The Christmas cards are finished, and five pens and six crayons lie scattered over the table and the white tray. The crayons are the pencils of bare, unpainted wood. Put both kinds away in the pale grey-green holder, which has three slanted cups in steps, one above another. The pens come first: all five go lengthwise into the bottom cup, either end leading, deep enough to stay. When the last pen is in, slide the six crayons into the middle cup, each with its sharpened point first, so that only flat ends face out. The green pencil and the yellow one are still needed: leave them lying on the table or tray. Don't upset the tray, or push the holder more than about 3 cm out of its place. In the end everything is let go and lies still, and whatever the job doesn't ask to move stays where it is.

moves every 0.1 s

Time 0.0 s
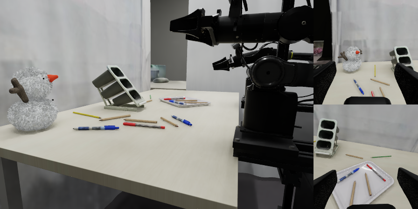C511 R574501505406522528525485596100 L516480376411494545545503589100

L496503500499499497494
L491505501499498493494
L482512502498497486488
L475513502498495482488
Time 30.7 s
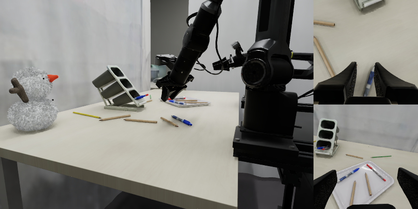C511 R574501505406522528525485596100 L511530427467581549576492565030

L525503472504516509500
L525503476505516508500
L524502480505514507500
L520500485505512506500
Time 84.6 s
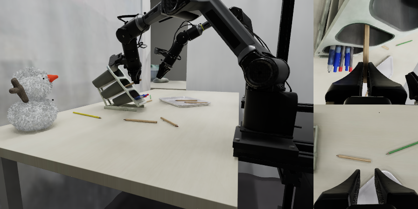C511 R505516521447584514528502596024 L478518472507581559493442581008

L492504502
L492504501
L492504501
L493504500
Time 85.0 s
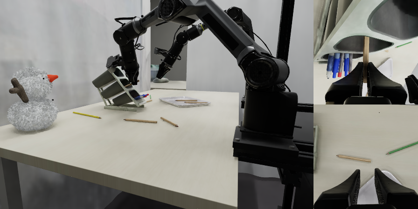C511 R505516521447584514528502596024 L475520473507580559494441581008

L496503500499500501517
L498502499499500501517
L499501499499500501512
hold
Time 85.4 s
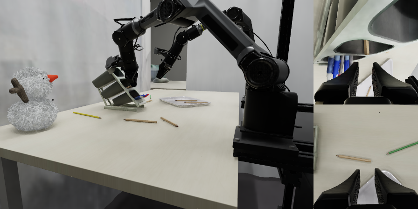C511 R505516521447584514528502596024 L475520473507580559494441581023

hold
hold
hold
hold
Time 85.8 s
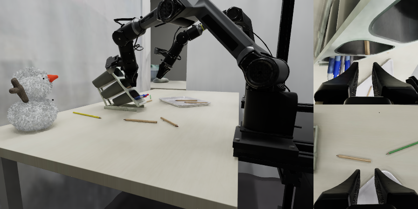C511 R505516521447584514528502596024 L475520473507581559494442581024

hold
hold
hold
hold
R499501500501496499500 L500491493500499501500
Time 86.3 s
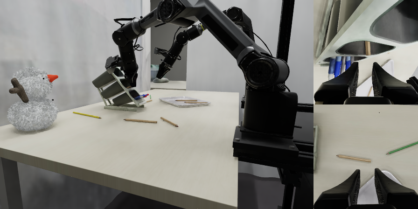C511 R505515521447584514528502596024 L475521473507581558494442581024

R497503499501492499500 L501482487500499503500
R496505499501488498500 L496474478499499508500
R495509498501486497500 L488467472499499513500
R496514498501485496500 L483465469499499516500
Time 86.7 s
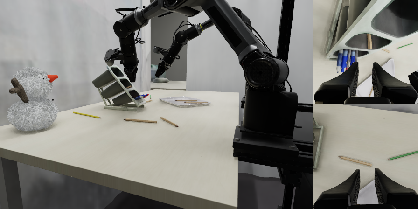C511 R503514521445583509517500599024 L474513466501582557497443582024

R496516498501485496511 L482466468498500517500
R496516498500484497511 L482468468498500517500
R496515497500484497506 L483468467498500517500
R498513497499489497500 L487478478499500512500
